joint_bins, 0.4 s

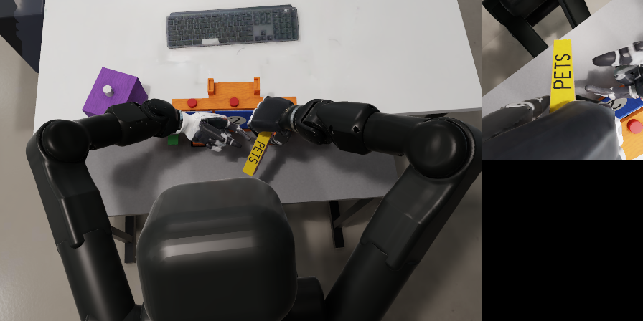R joints -122 -51 130 -18 33 2 1, 397 -79 247, -20 10 -97, 54 84 -3, 28, tips -22 91 167, -23 139 175, -27 102 120, -46 104 116, -64 103 111. L joints -99 32 -121 7 -117 5 -22, 398 -30 221, -54 -84 2, 55 -37 -75, 52, tips -6 82 166, -6 151 177, 7 100 122, 26 105 118, 44 108 116. Camera 55 -34 1146, 31 1 -95, -2 -100 -2

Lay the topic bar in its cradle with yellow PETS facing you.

128 128 128 128 128 128 128 0 128 128 128 128 128 128 128 128 128 128 128 128 128 128 128 126 125 129 114 123 123 147 159 128 128 128 128 128 128 128 128 128 128 128 128 128 128 128
